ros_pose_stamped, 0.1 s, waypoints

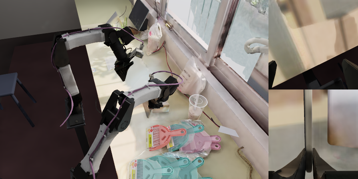R 396 78 74, -8 64 -77, 98 -11 -19, 8. L 299 219 207, 35 -38 -86, -32 -91 27, 86. Camera 107 -616 903, 20 70 -68, 96 -29 -1
right_pose: {position: {x: 0.3956, y: 0.0780, z: 0.0738}, orientation: {x: -0.721, y: -0.603, z: -0.185, w: 0.286}}
right_gripper: {position: 0.0080}
left_pose: {position: {x: 0.2995, y: 0.2194, z: 0.2074}, orientation: {x: 0.954, y: -0.130, z: 0.208, w: 0.170}}
left_gripper: {position: 0.0861}

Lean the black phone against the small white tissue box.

right_pose: {position: {x: 0.4103, y: 0.0740, z: 0.0727}, orientation: {x: -0.710, y: -0.608, z: -0.199, w: 0.293}}
right_gripper: {position: 0.0000}
left_pose: {position: {x: 0.2997, y: 0.2193, z: 0.2074}, orientation: {x: 0.954, y: -0.134, z: 0.206, w: 0.172}}
left_gripper: {position: 0.0870}
